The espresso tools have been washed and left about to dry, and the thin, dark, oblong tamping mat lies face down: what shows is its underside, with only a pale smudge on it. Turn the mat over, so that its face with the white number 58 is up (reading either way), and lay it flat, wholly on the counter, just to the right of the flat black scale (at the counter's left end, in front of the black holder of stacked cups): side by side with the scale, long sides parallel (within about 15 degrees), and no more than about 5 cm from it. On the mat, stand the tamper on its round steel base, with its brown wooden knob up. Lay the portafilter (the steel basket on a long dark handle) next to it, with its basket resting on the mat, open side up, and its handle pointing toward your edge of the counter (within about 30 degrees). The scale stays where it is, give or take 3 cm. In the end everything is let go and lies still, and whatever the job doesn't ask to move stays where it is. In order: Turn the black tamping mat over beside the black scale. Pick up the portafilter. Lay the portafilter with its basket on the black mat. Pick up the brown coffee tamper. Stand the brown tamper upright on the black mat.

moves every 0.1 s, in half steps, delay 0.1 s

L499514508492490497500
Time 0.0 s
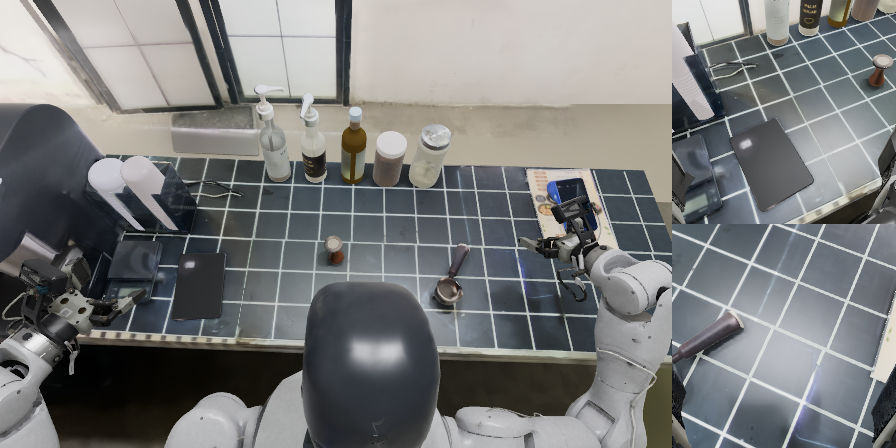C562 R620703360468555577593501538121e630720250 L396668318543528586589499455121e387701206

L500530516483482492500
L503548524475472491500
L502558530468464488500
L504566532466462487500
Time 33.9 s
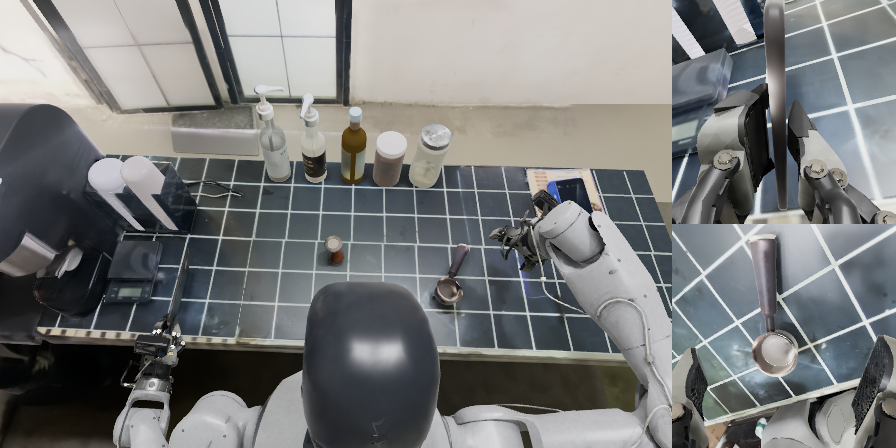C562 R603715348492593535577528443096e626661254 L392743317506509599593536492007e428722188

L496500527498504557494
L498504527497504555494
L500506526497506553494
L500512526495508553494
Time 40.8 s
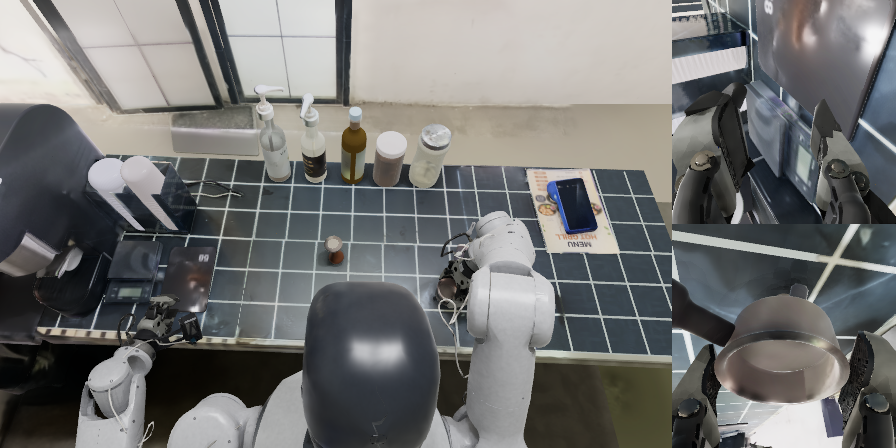C562 R573752329476595483525489404078e561640292 L391740325510553584506584447039e400709196

R496478513502464502490 L548446558512502452510
R496482513502454502490 L562454552505506451506
R494488515502450502490 L581464543498510454506e454500547
R494490513502450502490 L596472535490514457500e448480548
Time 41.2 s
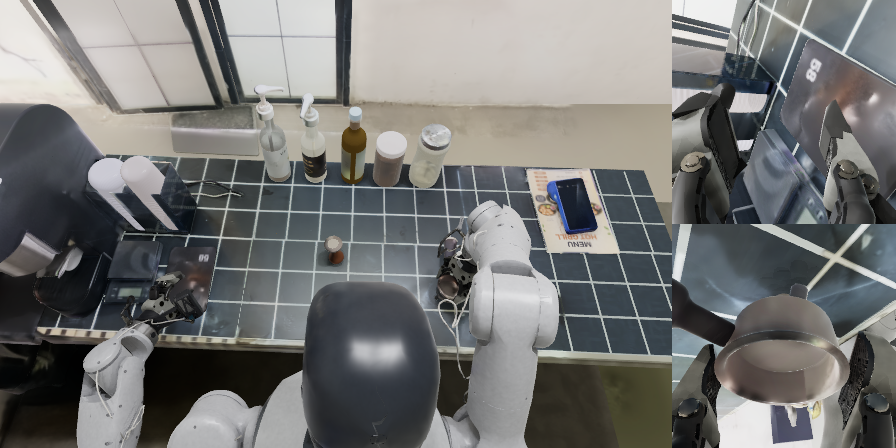C562 R574749332482596476555490417078e561640292 L404729337531540586538578450051e393716206

R492494513502448502490 L607484528484520458500
R492496513502448500490 L612484525484522458500
R491496511500448500490e509504505 L610486523482520458505
R491496511500448500490e513502504 L610486523482520458505e451470569
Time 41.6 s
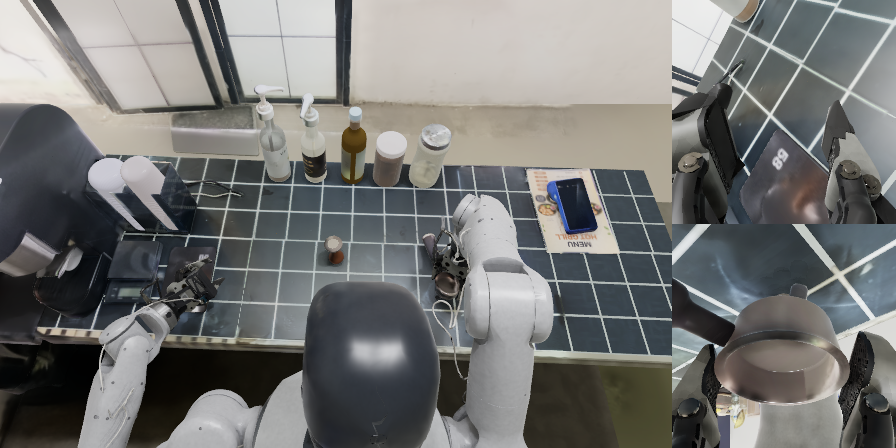C562 R574748334491596472579490439078e560641293 L423726342551537577550560438053e384713216

R488498514501448504490 L610488521482520460506e454466575
R488498514500448502490 L609492517483520462500
R490498514502448500490 L606496510482516472500
R490496514502448500490 L603500502483516480500
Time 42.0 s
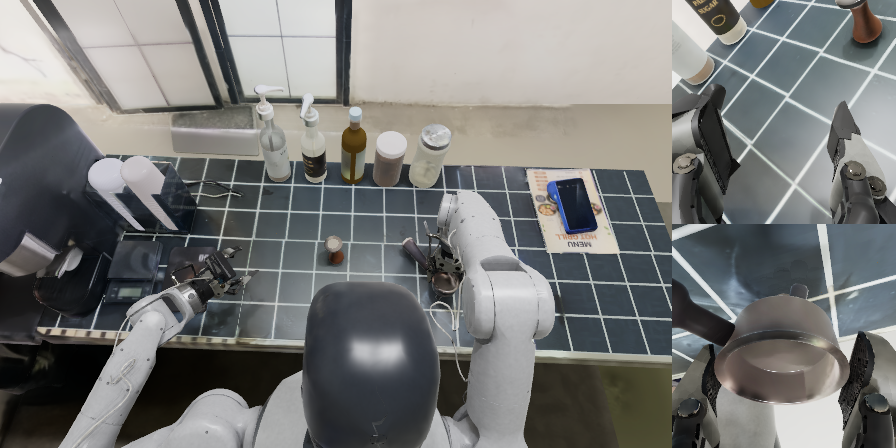C562 R572748338503596471597491478078e560642294 L446723347571528565556534424059e375705233

R490496514500448500490e502498498 L606502493484516486500
R490496514500448500490e506498497 L604506490483514490500
R486496516500450502490 L603506486483514494500
R488496514502450502490 L603506484485514494500
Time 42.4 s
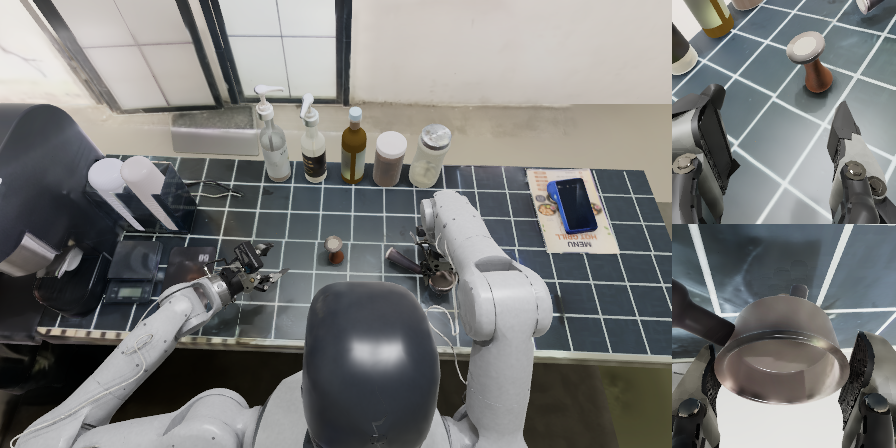C562 R570748341512595473599490511078e559642294 L464723347578527556552521417059e372697247

R490496514502448500490 L603506484485514494500
R489496512500448500490 L601510484483514494500
R488496514500448500490e507492493 L597510485483512494500
R488496514502448500490e513490490 L593512485485512496500
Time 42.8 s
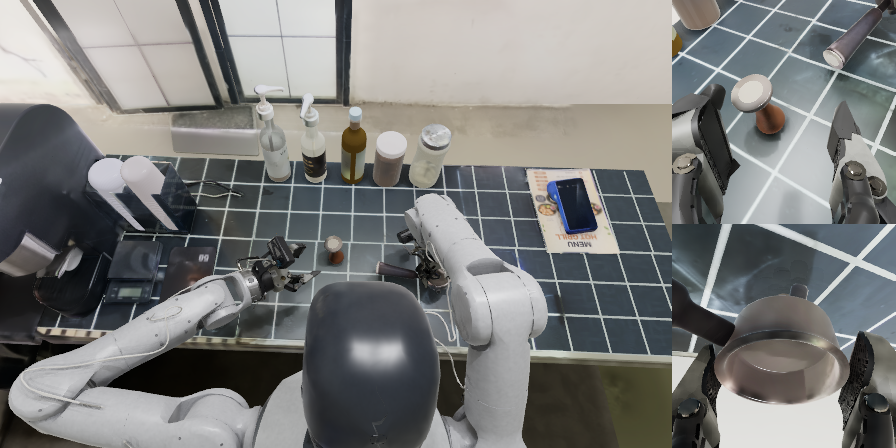C562 R567748345521595479588491547078e557641292 L484723345584528547547509412059e374682268

R484498512502448502490 L577508487489512495500
R486498512500448500490 L561506492492508497500
R488502512500448500490 L532504498494504499500
R488506514500450500490e513494494 L512502496e503506508
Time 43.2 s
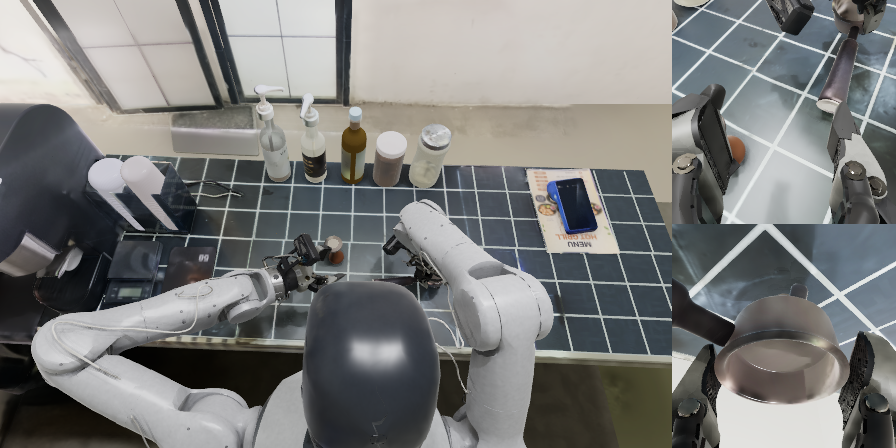C562 R563749348527596489564491577078e558640291 L498724343587529540541501409059e381673284

R488508512500454500490e520496497 Le495510497
R485512510500456502490
R489514506500468502490
R494512503500480500490
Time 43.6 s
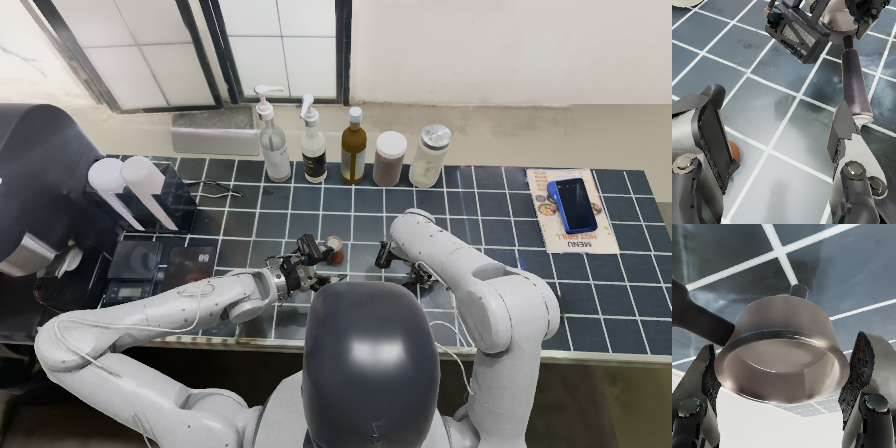C562 R560751350529596498536491593078e559639290 L499724343588529539540500409059e381674285

R499510504500490500490
R500510500
R500506502
hold
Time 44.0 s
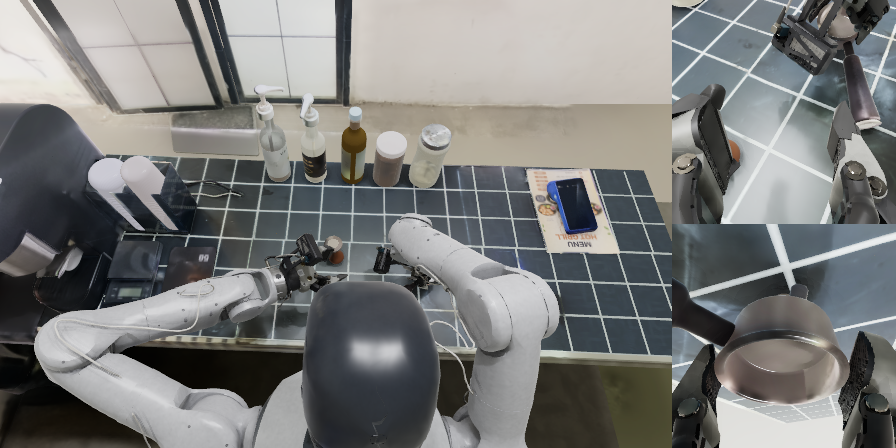C562 R559753350529596500529491595078e560640291 L498724343588529539540500409059e381674284

R501498504
hold
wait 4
R502498500502500500516
R500498500502500500516
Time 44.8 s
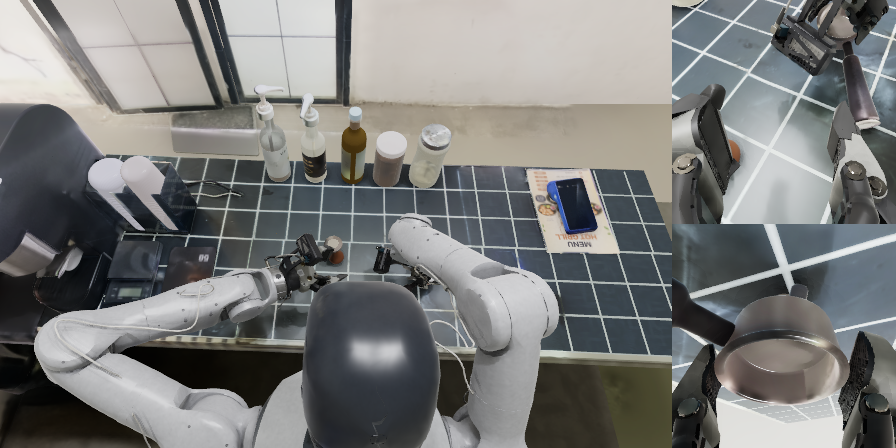C562 R559754351529596500529491595078e560640291 L498724343588529539540500409059e381674284

R500500498500500500514
hold
hold
hold
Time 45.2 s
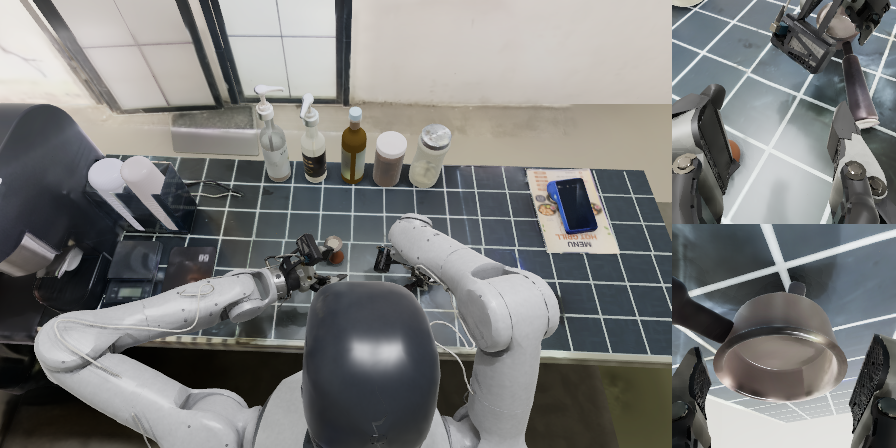C562 R559753351529596501529490595092e560639290 L498724343588529539540500409059e381674284

hold
R496488499
R490474499
R489456506503500504500
R489446510503502508500
R504442518505510520500 L502500500
